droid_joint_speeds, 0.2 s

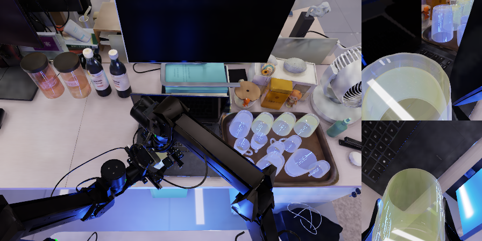R joints 47 120 122 -84 1 98, 289 11 162, 8 7 -99, -76 -63 -11, 58. L joints -43 86 27 47 5 10, 294 12 127, 64 -72 -25, -76 -64 -11, 66. Camera -4 -29 847, 51 -3 -86, -1 -100 2

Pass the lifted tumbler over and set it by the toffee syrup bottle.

[0.00, 0.00, 0.00, 0.00, 0.01, 0.00, 0.80, -0.01, -0.01, 0.01, 0.00, 0.00, 0.05, 0.72]
